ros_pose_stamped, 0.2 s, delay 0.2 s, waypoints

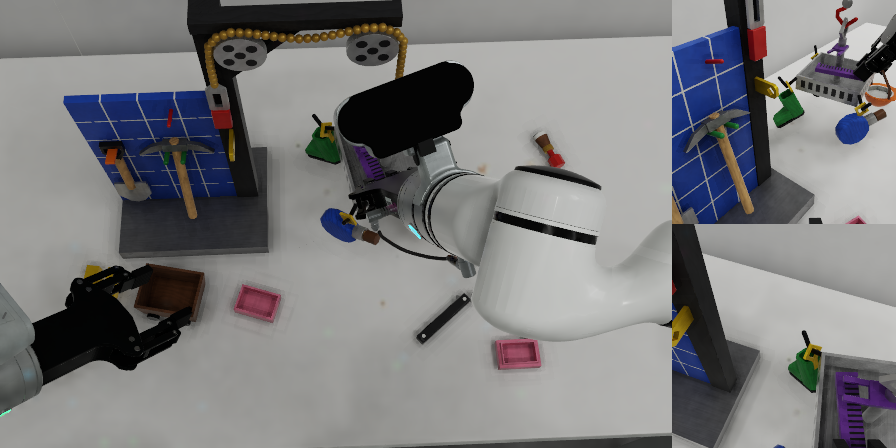R 422 -11 140, 52 17 -84, 32 -95 1, 16. L 317 203 142, 52 -62 -59, -76 -65 1, 49. Camera 102 53 794, 39 -2 -92, -6 -100 0
right_pose: {position: {x: 0.4217, y: -0.0114, z: 0.1399}, orientation: {x: -0.945, y: -0.155, z: -0.284, w: 0.042}}
right_gripper: {position: 0.0158}
left_pose: {position: {x: 0.3175, y: 0.2032, z: 0.1418}, orientation: {x: 0.809, y: -0.373, z: 0.411, w: 0.193}}
left_gripper: {position: 0.0491}

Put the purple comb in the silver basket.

right_pose: {position: {x: 0.4372, y: -0.0076, z: 0.1352}, orientation: {x: -0.947, y: -0.156, z: -0.279, w: 0.038}}
right_gripper: {position: 0.0000}
left_pose: {position: {x: 0.3178, y: 0.2023, z: 0.1429}, orientation: {x: 0.810, y: -0.372, z: 0.410, w: 0.192}}
left_gripper: {position: 0.0483}
